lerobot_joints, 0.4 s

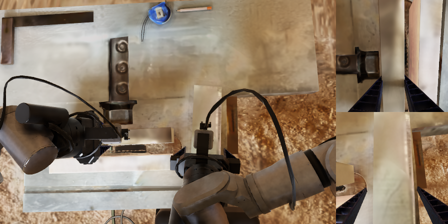R joints -80 -26 92 -120 -40 91 31, 292 -12 41, 47 -2 -88, -5 -100 0, 102. L joints -37 77 -39 -112 87 70 137, 323 239 85, 1 -31 -95, -100 -4 0, 40. Camera 305 -5 873, 11 11 -99, 0 -99 -11
{"right_j1.pos": -80.1, "right_j2.pos": -25.9, "right_j3.pos": 91.5, "right_j4.pos": -119.9, "right_j5.pos": -40.2, "right_j6.pos": 91.3, "right_j7.pos": 31.1, "right_grip.pos": 99, "left_j1.pos": -37.3, "left_j2.pos": 76.7, "left_j3.pos": -39.0, "left_j4.pos": -112.4, "left_j5.pos": 86.5, "left_j6.pos": 70.3, "left_j7.pos": 136.9, "left_grip.pos": 38}

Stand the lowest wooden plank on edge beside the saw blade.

{"right_j1.pos": -78.4, "right_j2.pos": -24.9, "right_j3.pos": 93.6, "right_j4.pos": -116.9, "right_j5.pos": -38.3, "right_j6.pos": 89.0, "right_j7.pos": 30.8, "right_grip.pos": 61, "left_j1.pos": -36.6, "left_j2.pos": 75.2, "left_j3.pos": -40.1, "left_j4.pos": -110.9, "left_j5.pos": 84.9, "left_j6.pos": 69.3, "left_j7.pos": 137.7, "left_grip.pos": 51}
